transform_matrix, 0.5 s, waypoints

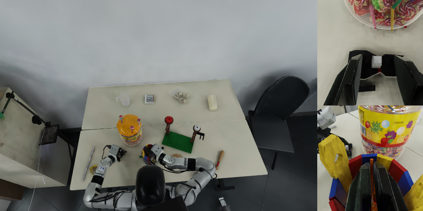R 279 32 141, 58 75 -30, 79 -62 -2, 3. L 323 213 20, 70 -41 -58, -49 -87 2, 36. Camera -106 -13 1159, 57 -3 -82, -5 -100 0
right matrix: 0.200 0.786 0.585 0.279 0.223 -0.618 0.754 0.032 0.954 -0.020 -0.298 0.141; gripper: 0.003
left matrix: 0.514 -0.492 0.702 0.323 -0.272 -0.870 -0.411 0.213 0.813 0.020 -0.581 0.020; gripper: 0.036

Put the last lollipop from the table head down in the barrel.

right matrix: 0.178 0.785 0.593 0.281 0.216 -0.619 0.755 0.032 0.960 -0.006 -0.280 0.148; gripper: 0.000
left matrix: 0.515 -0.492 0.702 0.323 -0.272 -0.871 -0.410 0.213 0.813 0.020 -0.582 0.020; gripper: 0.035
